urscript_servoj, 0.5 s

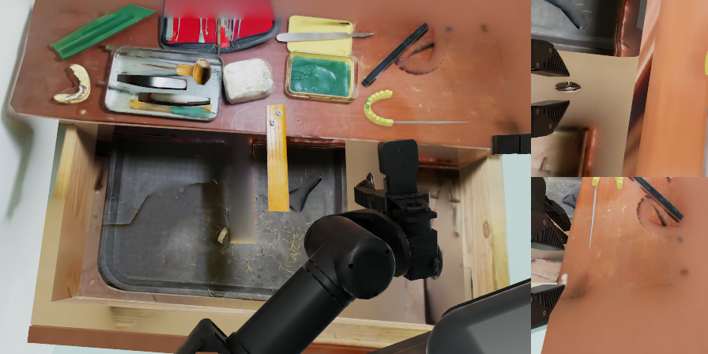R joints 58 -46 -35 -143 -125 47 -56, 188 -269 223, 19 27 -94, -27 -91 -31, 42. L joints -5 10 -64 -98 72 37 76, 191 -113 39, 27 -7 -96, -25 -97 0, 30. Camera 213 135 1056, 6 -8 -100, -34 -94 5
servoj([1.0201, -0.8039, -0.6039, -2.5042, -2.1886, 0.8168, -0.9757]) # right
rq_move(156) # right
servoj([-0.0838, 0.1670, -1.1233, -1.7021, 1.2562, 0.6383, 1.3185]) # left
rq_move(185) # left

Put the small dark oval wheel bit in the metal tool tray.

servoj([-0.0881, 0.1596, -1.1327, -1.6297, 1.2182, 0.5940, 1.2557]) # left
